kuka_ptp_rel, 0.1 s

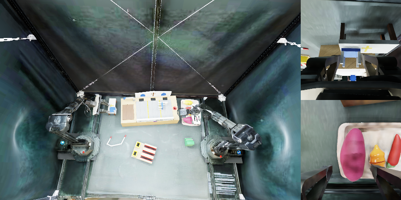R joints -54 -10 40 1 59 -53, 210 -315 82, 0 -1 -100, 100 -2 0, 65. L joints 93 1 45 -54 60 -54, 272 321 81, 1 -72 -70, 100 2 -1, 41. Camera -198 29 1249, 43 -2 -90, 2 -100 3

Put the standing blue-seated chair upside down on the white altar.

R: GRIP(64.8)
L: PTP_REL {A1 0.05, A2 -0.01, A3 0.03, A4 -0.04, A5 0.06, A6 0.18}
L: GRIP(57.8)
